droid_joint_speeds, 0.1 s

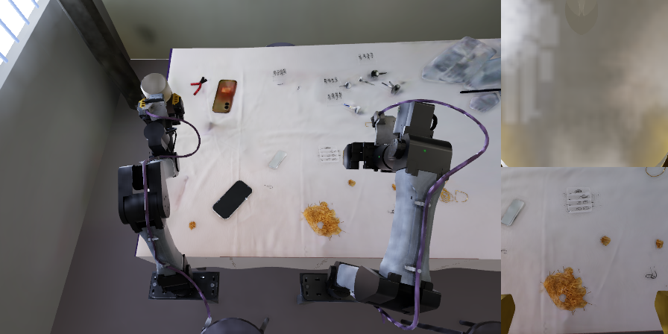R joints -13 78 98 -82 -7 -10, 280 -277 313, 47 0 -88, -2 -100 -2, 93. L joints 10 114 58 66 0 0, 541 323 238, 97 16 17, 16 -99 0, 79. Camera -82 14 950, 46 2 -89, 1 -100 -1

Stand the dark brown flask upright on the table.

[0.00, 0.00, 0.00, 0.00, 0.00, 0.00, 0.00, -0.01, 0.18, -0.06, 0.21, 0.01, -0.01, 0.27]
